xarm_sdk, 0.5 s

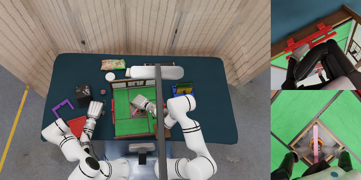R 360 9 121, -11 7 -99, 66 75 -2, 19, tips 14 96 116, 4 118 149, -8 77 94, -25 82 77, -43 75 77. L 365 228 141, 24 -56 -79, 90 -18 39, 31, tips 20 94 119, 44 121 142, 34 76 79, 51 74 70, 61 80 51. Camera 15 45 1238, 40 -2 -92, -3 -100 1
right.set_servo_cartesian([359.8, 8.6, 120.6, -179.0, -7.5, 138.6])
right.set_gripper_position(158)
right.move_thumb(14.0, 95.9, 115.7)
right.move_index(4.4, 117.6, 149.3)
right.move_middle(-8.0, 77.4, 94.1)
right.move_ring(-24.7, 81.5, 77.5)
right.move_little(-43.2, 75.5, 77.2)
left.set_servo_cartesian([364.9, 227.7, 140.7, 153.6, 27.7, 65.8])
left.set_gripper_position(267)
left.move_thumb(19.6, 93.8, 119.0)
left.move_index(44.4, 120.9, 142.3)
left.move_middle(34.4, 75.6, 78.9)
left.move_ring(51.0, 74.4, 69.8)
left.move_little(60.8, 80.4, 51.0)

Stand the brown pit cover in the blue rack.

right.set_servo_cartesian([325.6, 3.0, 157.1, -168.3, -22.8, 121.1])
right.set_gripper_position(215)
right.move_thumb(14.0, 96.1, 115.1)
right.move_index(4.4, 116.8, 149.0)
right.move_little(-43.1, 75.5, 77.1)
left.set_servo_cartesian([365.0, 227.7, 140.7, 153.6, 27.7, 65.8])
left.set_gripper_position(324)
left.move_thumb(19.3, 94.2, 118.2)
left.move_middle(34.3, 75.6, 78.8)
